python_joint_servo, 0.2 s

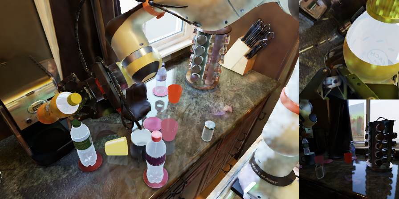R joints -3 5 36 -128 113 136 -9, 496 458 327, 24 94 -23, 66 2 75, 62. Camera -7 548 749, 55 -50 -66, -67 -74 0
arm.servo_j([-0.050, 0.093, 0.623, -2.235, 1.972, 2.367, -0.165])
arm.gripper.move(0.062)

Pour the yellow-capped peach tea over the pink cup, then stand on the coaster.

arm.servo_j([-0.196, 0.048, 0.489, -2.374, 1.745, 1.971, -0.612])
arm.gripper.move(0.022)
